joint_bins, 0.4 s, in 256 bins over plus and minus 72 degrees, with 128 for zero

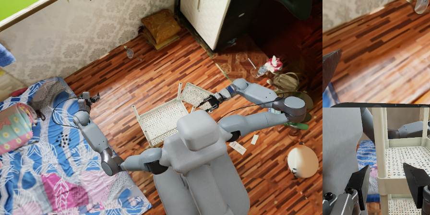R joints -18 -14 -46 122 81 31 -76, 187 -144 602, -13 99 -2, 99 13 -1, 41. L joints 39 -45 -31 -70 -15 35 46, 661 456 378, 75 -30 -59, -37 -93 -1, 101. Camera -99 204 2017, 27 -10 -96, -39 -92 -2

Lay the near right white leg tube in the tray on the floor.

131 126 132 133 132 124 128 107 128 128 128 128 128 128 128 255
